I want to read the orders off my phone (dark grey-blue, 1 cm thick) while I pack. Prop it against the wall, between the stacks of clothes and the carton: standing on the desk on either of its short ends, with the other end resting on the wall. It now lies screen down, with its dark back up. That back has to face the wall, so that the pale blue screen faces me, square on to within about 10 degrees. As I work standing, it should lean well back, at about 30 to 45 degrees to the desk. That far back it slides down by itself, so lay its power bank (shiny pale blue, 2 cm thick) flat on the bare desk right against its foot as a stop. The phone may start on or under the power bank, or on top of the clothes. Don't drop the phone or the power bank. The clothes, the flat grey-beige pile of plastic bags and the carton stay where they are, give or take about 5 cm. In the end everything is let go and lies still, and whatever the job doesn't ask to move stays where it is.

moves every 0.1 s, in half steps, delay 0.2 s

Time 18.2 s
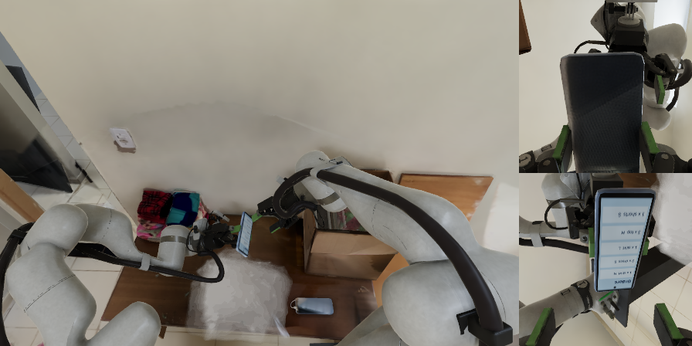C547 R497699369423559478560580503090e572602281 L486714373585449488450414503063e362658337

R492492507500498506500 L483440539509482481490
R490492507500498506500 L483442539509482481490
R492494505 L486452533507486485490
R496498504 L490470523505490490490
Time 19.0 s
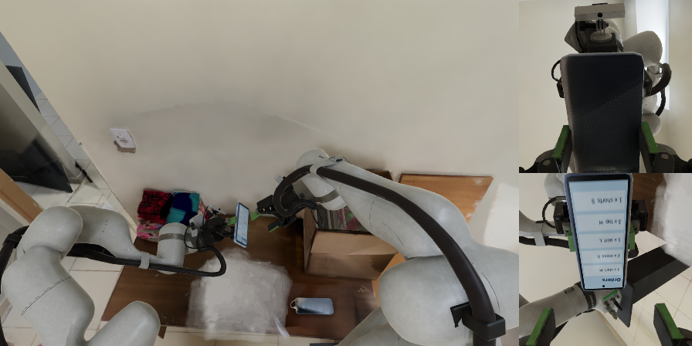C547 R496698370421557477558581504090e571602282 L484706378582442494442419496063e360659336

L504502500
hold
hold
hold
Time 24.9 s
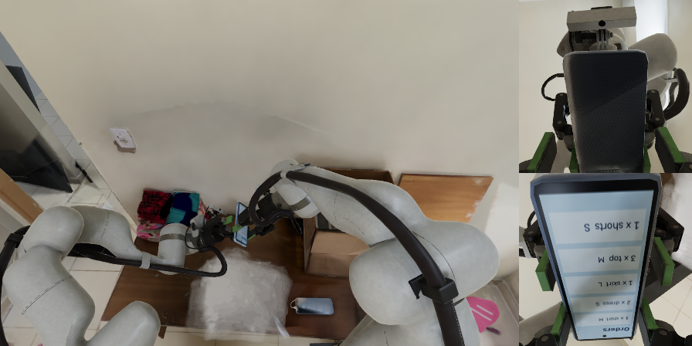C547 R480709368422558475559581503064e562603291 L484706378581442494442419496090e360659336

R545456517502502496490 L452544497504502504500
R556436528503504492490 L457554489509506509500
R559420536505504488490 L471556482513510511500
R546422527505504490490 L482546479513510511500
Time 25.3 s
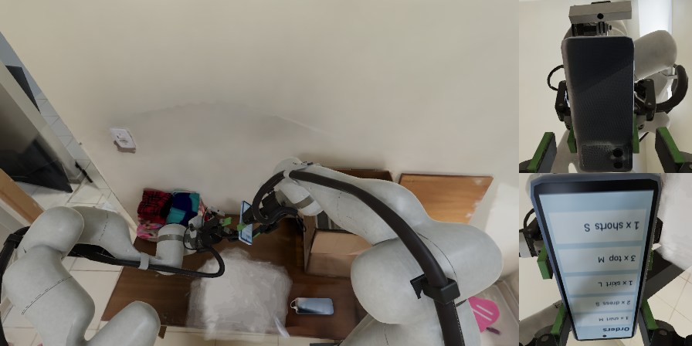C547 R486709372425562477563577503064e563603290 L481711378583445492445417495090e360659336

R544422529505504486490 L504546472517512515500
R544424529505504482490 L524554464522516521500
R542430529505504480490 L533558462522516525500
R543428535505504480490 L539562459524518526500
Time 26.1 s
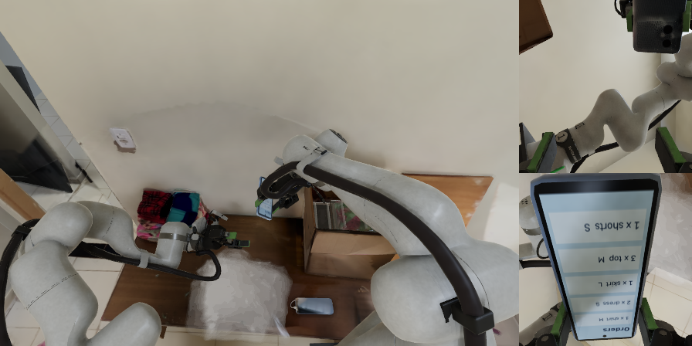C547 R503692386441579487580560502064e568602284 L487724369590465473460410484090e366656339

R538432533504504476490 L529566458524518526500
R543432535504504476490 L533570454526520528500
R545432539504504474490 L536576447528522532500
R532444530503502480490 L527564456524518526500
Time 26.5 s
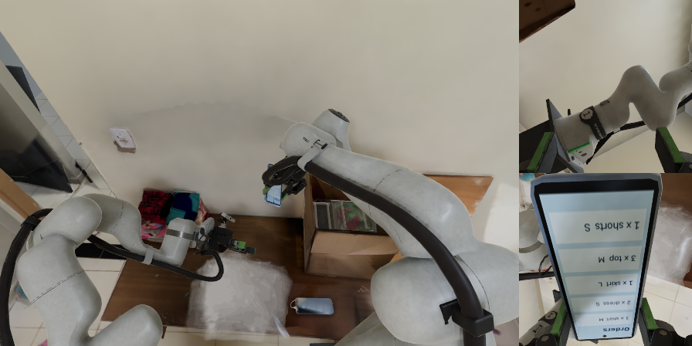C547 R511684393452587492587549501064e568602283 L493732364590480462469408475090e373652342

R524454526501502484490 L529566452524520528500
R518464523501500484490 L530570446526520530500
R511478517499500488490 L521562450522518527500
R501486512497498492490 L524564446524520526500
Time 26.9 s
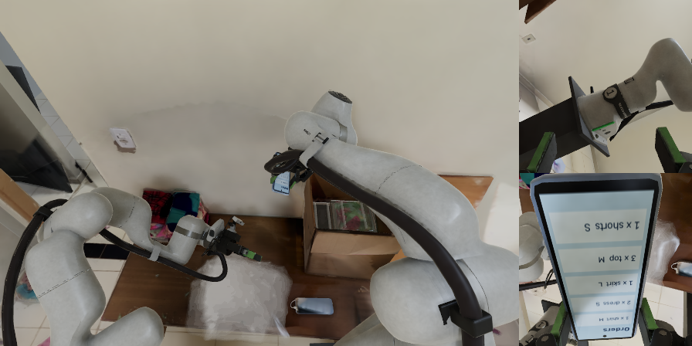C547 R517676397460592496592540499064e568602283 L500740358588497453479408466090e381648344

R494494504496496496490 L526568442528522528500
R492496503496496496490 L519560451524518524500
R492496501 L524564446524520526500
R492496501 L526568444526522526500
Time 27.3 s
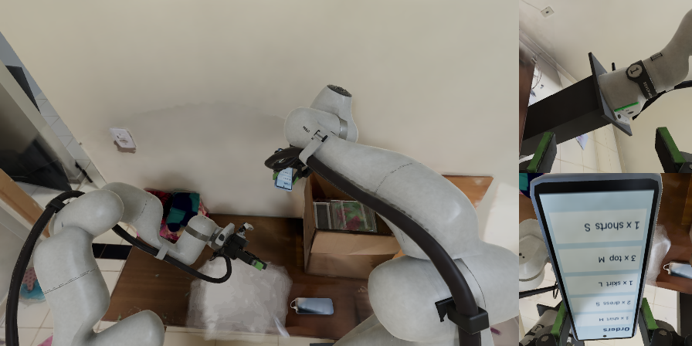C547 R518675399463593496593537499064e567602284 L505748351583514446486411456090e390645345

R492496501 L519558453524520522500
R496498500 L523562450526520524500
L524566448528522526500
L517556457524518522500
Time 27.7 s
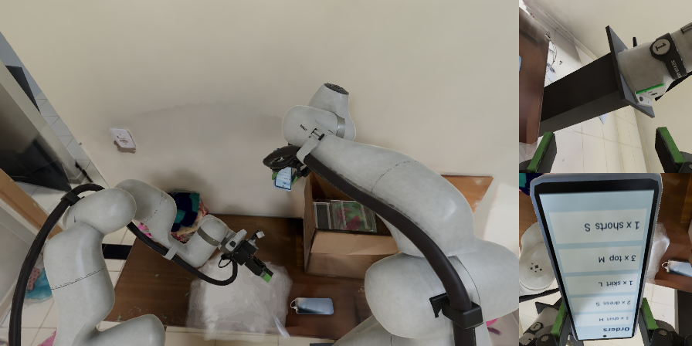C547 R517675399464593495593536500064e567602285 L511756345575529441490416446090e399642346

L523560454526520524500
L525566454528522528500
L516556465522516523500
L522560464526518526500
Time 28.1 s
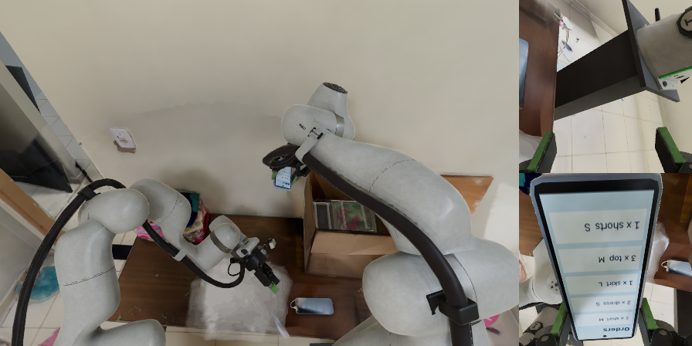C547 R517675399464593494593536500064e566602286 L517764339566545440492425435090e409641346

L524566468528518530500
L530574472535518536500
L540576473539518537500
L549572485541516537500
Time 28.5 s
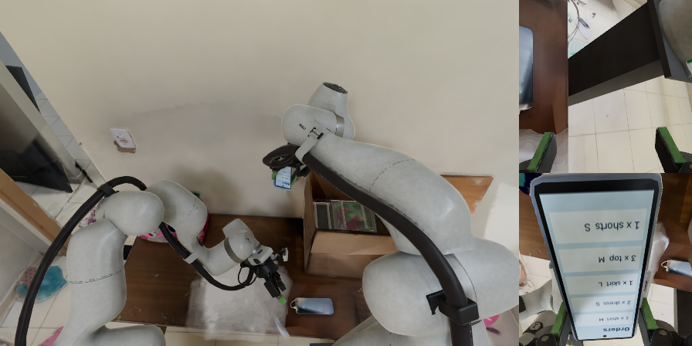C547 R517675399464593494593536500064e566602286 L522772333554561442492435424090e422639344

L554568496541514535500
L555562512543510535500
L556560522543508535500
L556560532543504535500
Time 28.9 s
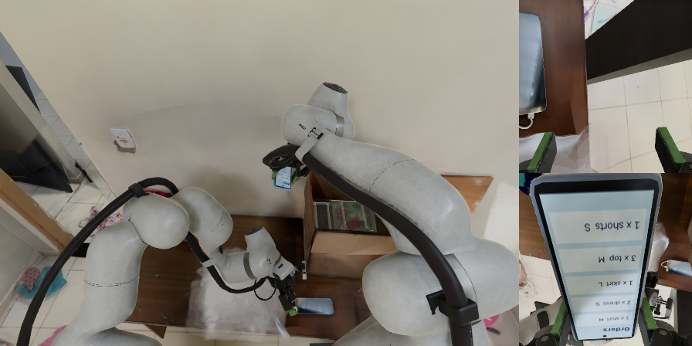C547 R517675399464593494593536500064e566602286 L532781329538580454492453412090e440638336

L559558538545502535500
L557556544543500535500
L551554546540498533500
L537550543530496528500
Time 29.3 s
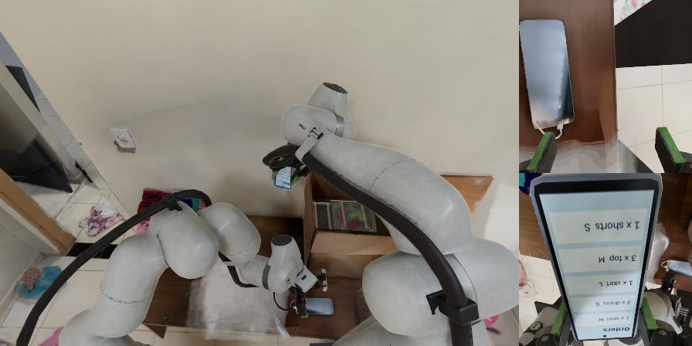C547 R517675399464593494593536500064e566602286 L542786332522593472493473404090e458637323

L523552542524496526500
L511558541520496525500
L503562544516494525500
L501564538514494523500
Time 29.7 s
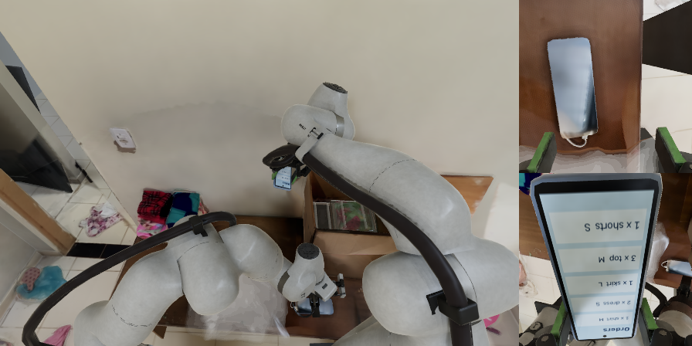C547 R517675399464593494593536500064e566602285 L551786335514598488494488401090e470639311

L498562534512494521500
L490558529509494517500
L488556529509494515500
L486554529509494517500
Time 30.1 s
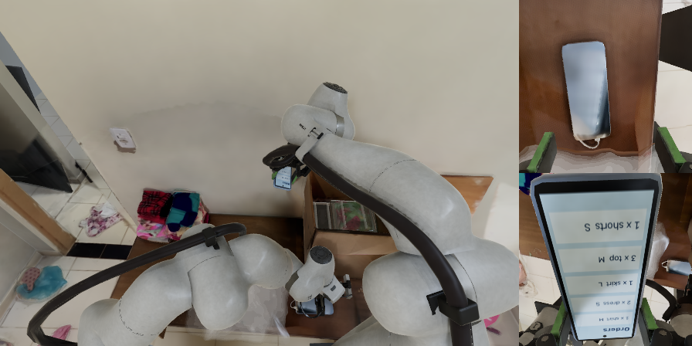C547 R517674399464593494593536500064e566602285 L554788338508599493494494400090e474642307

L486554531511494517500
L488554531511494517500
L486552527509494515500
L482550523507494516500
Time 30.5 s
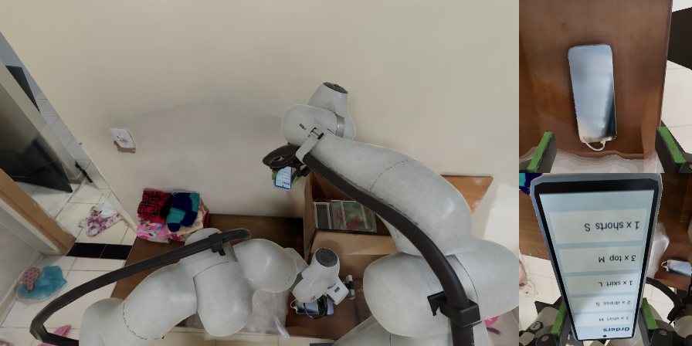C547 R517674399464593494593536500064e566602285 L556789339506600497494497400090e476644305

L476550524505494514500
L474548524503494514500
L472546524503494512500
L472546524503494512500
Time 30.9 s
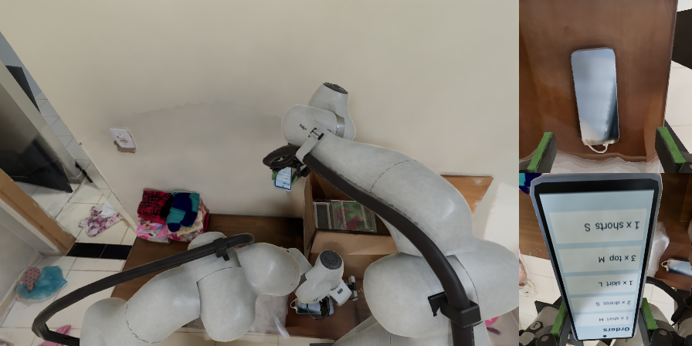C547 R517675399464593494593536500064e566602285 L557790339505600498494499400090e478646304

L477542520503494510500
L487532511502496506500
L496518504
hold
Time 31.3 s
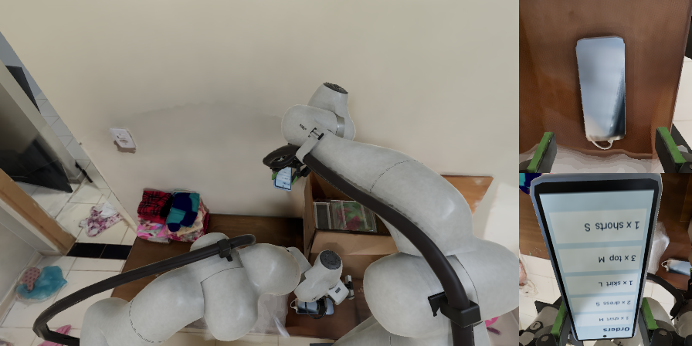C547 R517675399464593494593536500064e566602285 L553795342500600500497500400090e479648304

L502494498
L500490498
L498490498
L496492498
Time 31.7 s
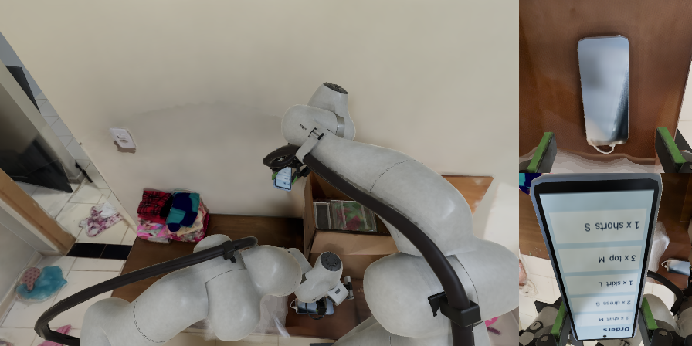C547 R517675399464593494593536500064e566602285 L554797342500600500497500400090e480650304

L494492498
L494492498
L494492498
L494494496
L494496496
L492498497
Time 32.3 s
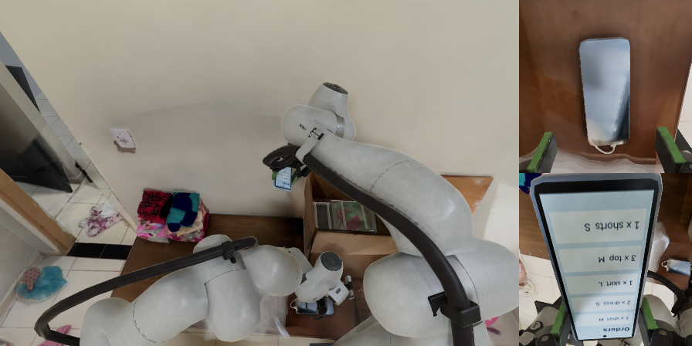C547 R517675399464593494593536500064e566602285 L555796343500600500497500400090e480650304

L492500497
L494500496
hold
hold
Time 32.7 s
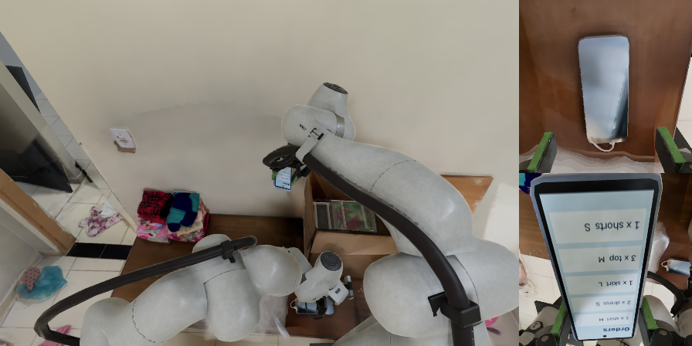C547 R517675399464593494593536500064e566602285 L553796342500600500497500400090e479649304

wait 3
L504530500
L504560500
L504568502
L510586503
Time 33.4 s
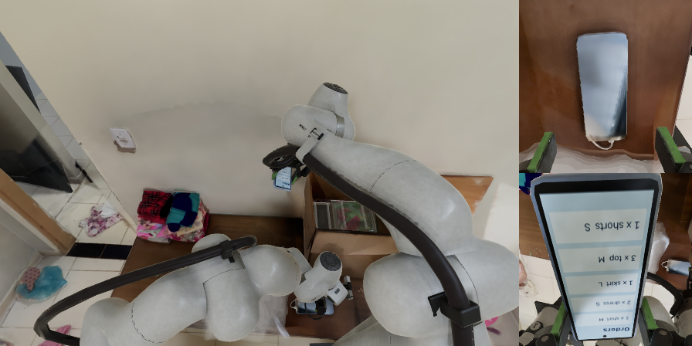C547 R517674399464593494593536500064e566602285 L552796342499600500497500400090e480650304

L516588505
L525584506
L526576506
L529562508
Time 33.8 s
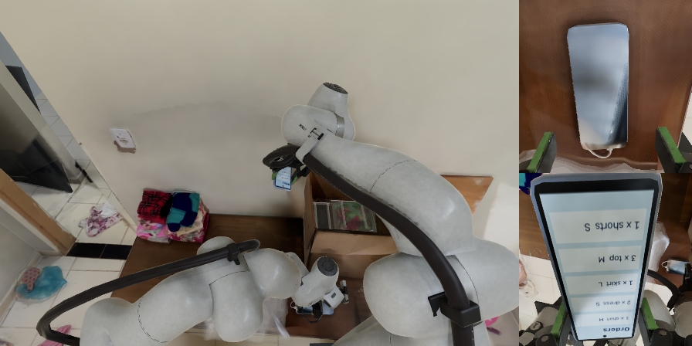C547 R517674399464593494593536500064e566602285 L550806341498600500497500400090e482655305

L527554508
L527548508
L525544508
L523542506
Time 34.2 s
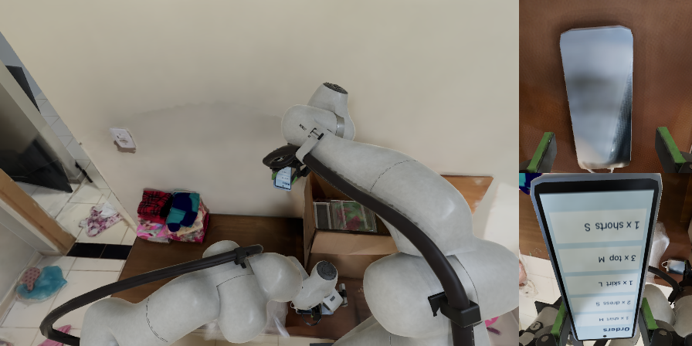C547 R517674399464593494593536500064e566602285 L551812341498600500496500400090e483660306

L523542506
L521544507
L521542507
L521536507
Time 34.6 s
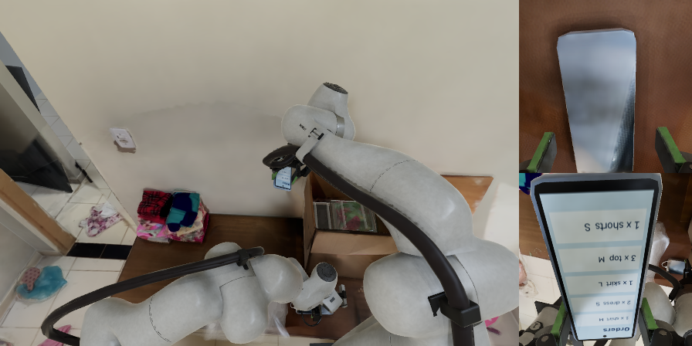C547 R517674399464593494593536500064e566602285 L551814341498600500496500400090e484663306

L523530506
L523526506
L521522507
L520522505
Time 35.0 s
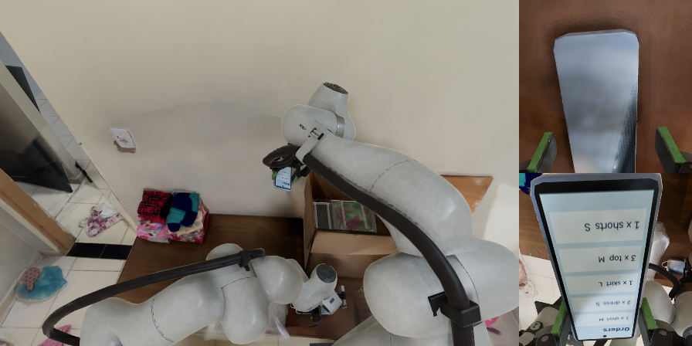C547 R517674399464593494593536500064e566602285 L551816341498600501496500400090e484665306

L518522505
L516522505
L510518505
L506510504
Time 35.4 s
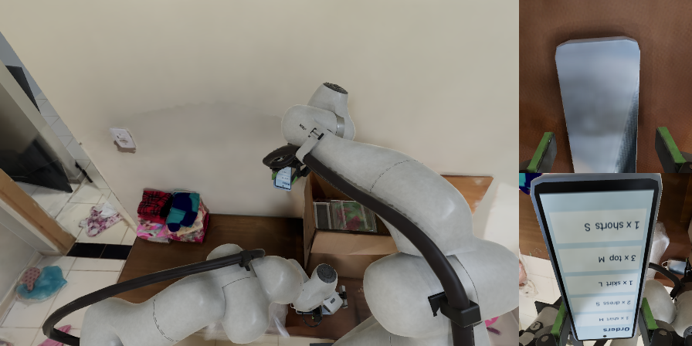C547 R517674399464593494593536500064e566602285 L553818341499600500497500400090e484666307

L504502502
L502496500
L500494498
L498494496
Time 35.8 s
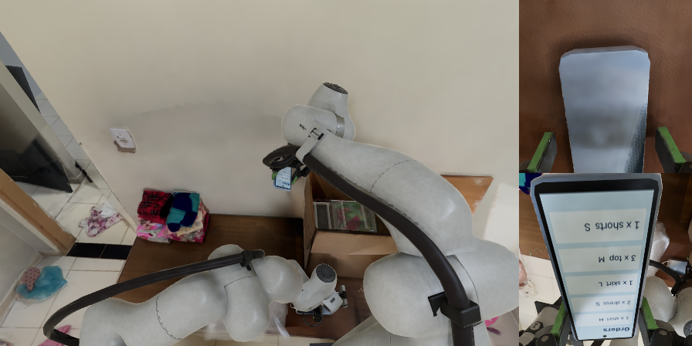C547 R517674399464593494593536500064e566602285 L554820342500600500497500400090e485669308

L496494496
L494494498
L494494498
L494494498
L494496498
L494496498
L494494498500500502491
L494492498500500502491
L494492498500500502460
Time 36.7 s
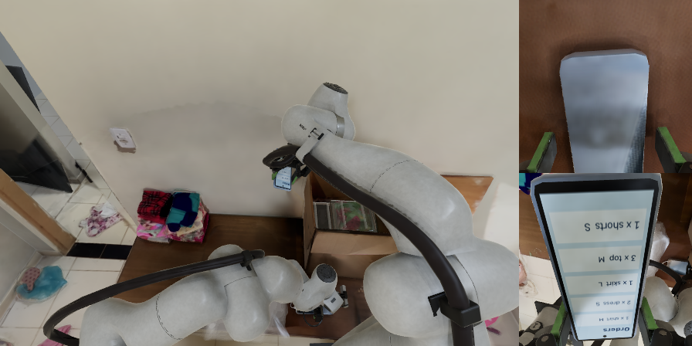C547 R517674399464593494593536500064e566602285 L554819342500600500497500400090e485669308

L494492498500500502460
L494494498500500502460
L494496496500500502460
L494496498500500502460
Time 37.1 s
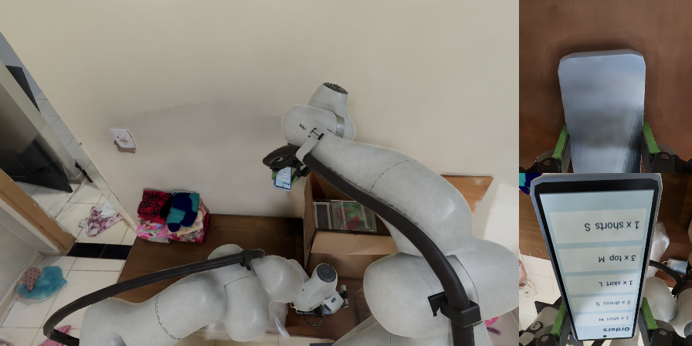C547 R517674399464593494593536500064e566602285 L554819342500600500497500400063e484668308

L496496498500500502460
L498496498
hold
hold
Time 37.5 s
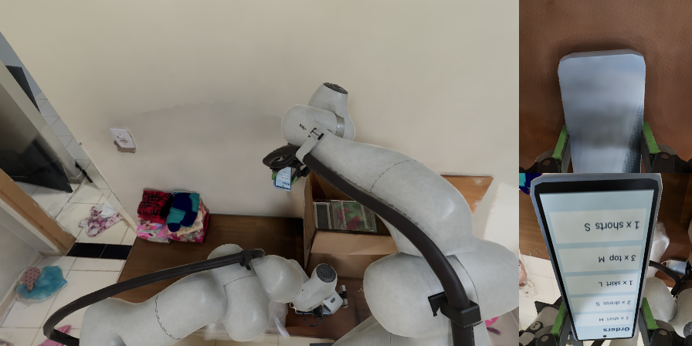C547 R517674399464593494593536500064e566602285 L553819342500600500497500400063e484668308

hold
L502484502
L500472504
L500446504
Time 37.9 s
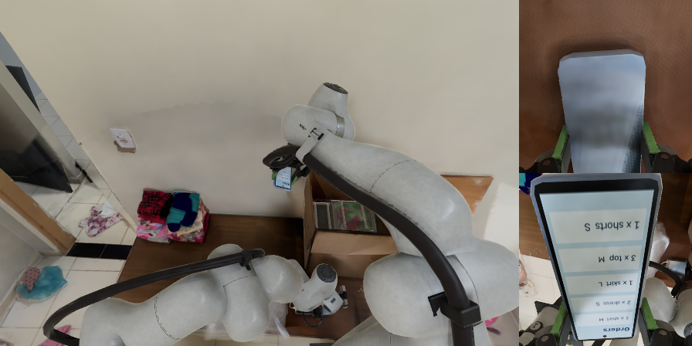C547 R517674399464593494593536500064e566602285 L554818342500600500497500400063e484667307

L498426502
L482414503
L466410504
L438426508
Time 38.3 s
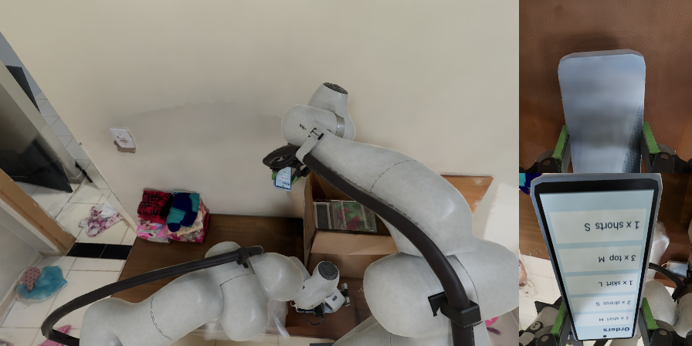C547 R517675399464593494593536500064e566602285 L554810342500600500497500400063e483661307

L416444510
L418462510
L417474514
L417482518500506494490
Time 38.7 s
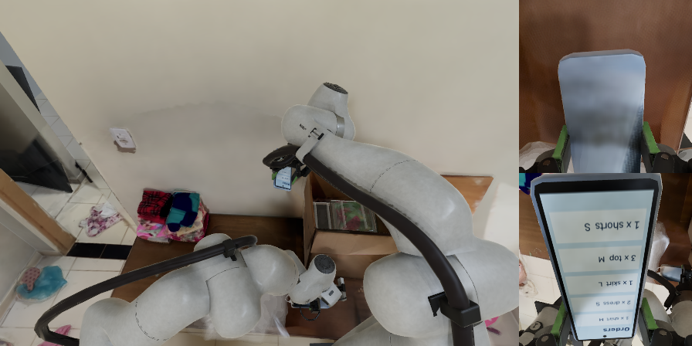C547 R517675399464593494593536500064e566602285 L545800343497600500499500400063e478650306

L413484520500508494490
L411482520500508494490
L411480518499508492490
L413476518499508492490
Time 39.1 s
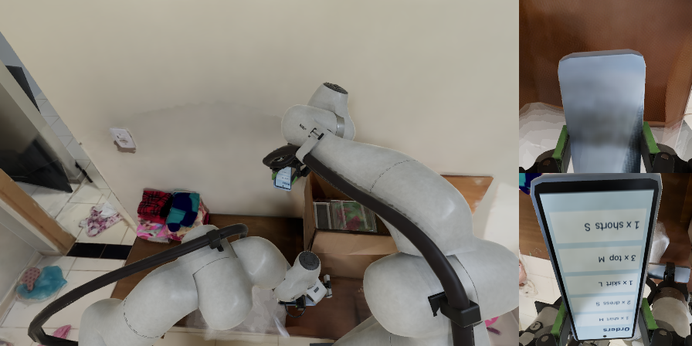C547 R517675399464593494593536500064e566602285 L530799346496600500499500400063e473643308

L415476516499508492490
L417476516499508492490
L421476516499508492490
L426476527499508492490
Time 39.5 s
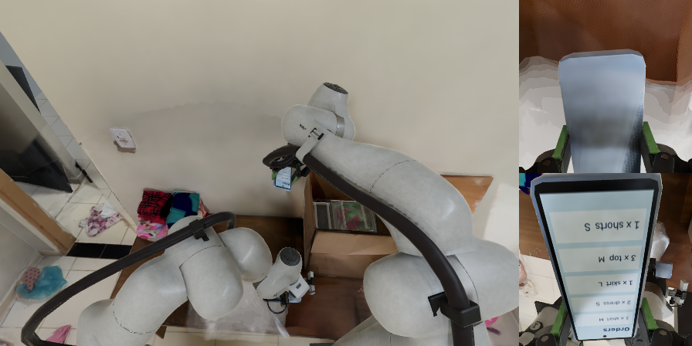C547 R517675399464593494593536500064e566602285 L515797348496600500499500400063e468637311

L431476541499508492490
L449480542499508492490
L468484560499508490490
L483488577501508490490
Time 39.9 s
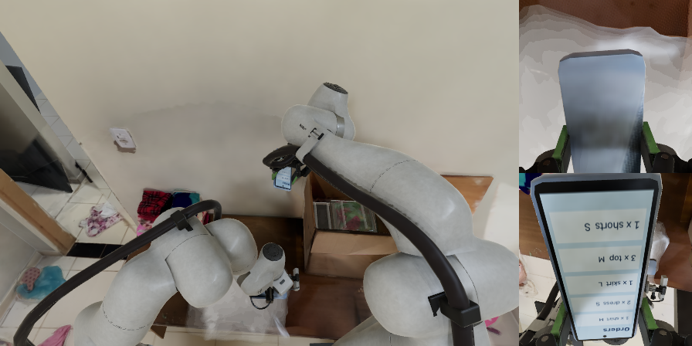C547 R517675399464593494593536500064e566602285 L501795352495600500498500400063e462633315

L498492580501508490490
L507496594501508492490
L517498603501508492490
L524502611500508494490
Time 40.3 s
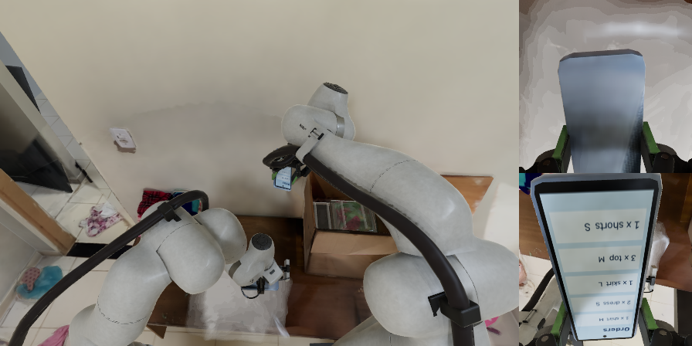C547 R517675399464593494593536500064e566602285 L496793361497600500498500400063e457632319

L524510615500508494490
L524518619498508494490
L524524619498508494490
L525528621498508494490
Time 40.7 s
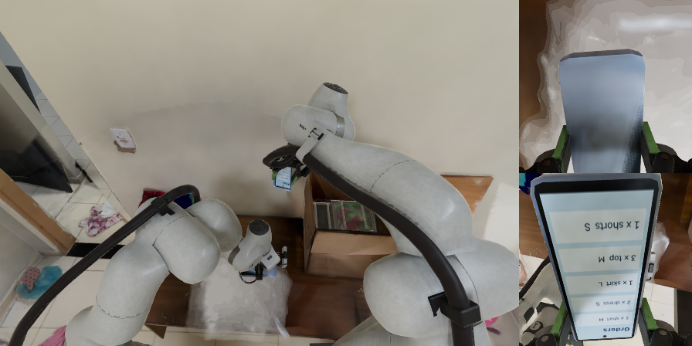C547 R517675399464593494593536500064e566602285 L495790375497600501497500400063e453633324

L525528621500508494490
L525526621500508494490
L525526621500508494490
L523526623498508494490
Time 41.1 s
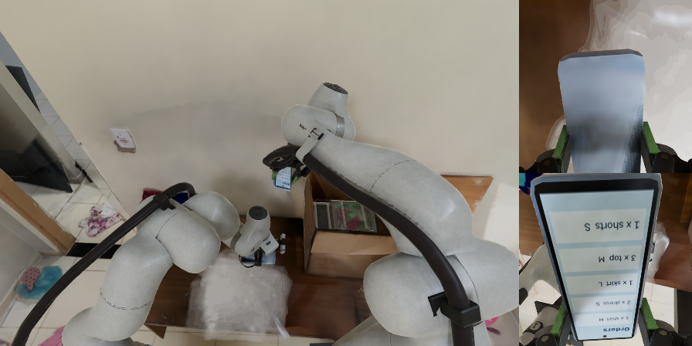C547 R517675399464593494593536500064e566602285 L494791390497600500496500400063e451638330

L523524623498508494490
L523524595500508494490
L524526589500506494490
L524526579500506494490
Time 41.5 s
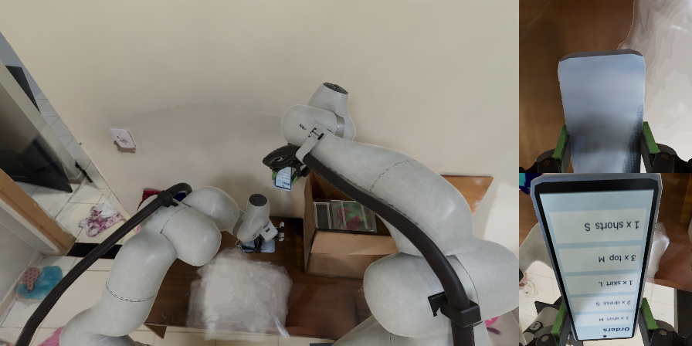C547 R517675399464593494593536500064e566602285 L494791404497600500495500400063e450643335

L523524575498508494490
L521522573500508494490
L519522567499508492490
L518522553499506492490
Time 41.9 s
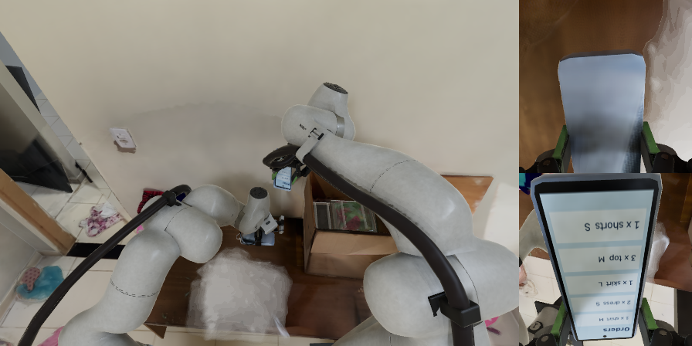C547 R517675399464593494593536500064e566602285 L494792412497600500495500400063e450647338

L519522547497506492490
L519520543498506494490
L519518543498506494490
L519518543499506492490
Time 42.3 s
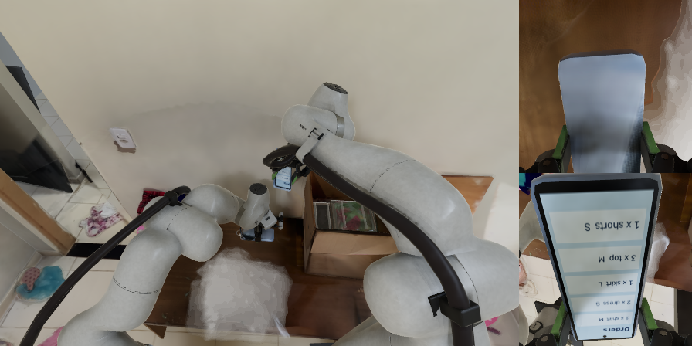C547 R517675399464593494593536500064e566602285 L494792416497600500495500400063e449650340

L517518543499506492490
L515520543499508492490
L515520537497508492490
L516520531497506492490
